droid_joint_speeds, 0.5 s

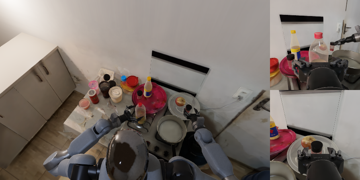R joints -104 27 46 117 65 -15 14, 500 -419 273, 90 3 -43, 3 -100 0, 74. L joints 59 -43 1 -127 -44 29 6, 434 -34 349, 55 -79 -27, -82 -57 0, 102. Camera -125 -38 1422, 57 3 -82, 3 -100 -2

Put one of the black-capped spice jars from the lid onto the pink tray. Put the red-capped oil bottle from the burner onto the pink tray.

[0.13, -0.03, -0.12, -0.05, 0.02, 0.00, 0.01, 0.80, -0.14, 0.00, 0.15, 0.05, -0.05, -0.02, -0.07, 0.52]
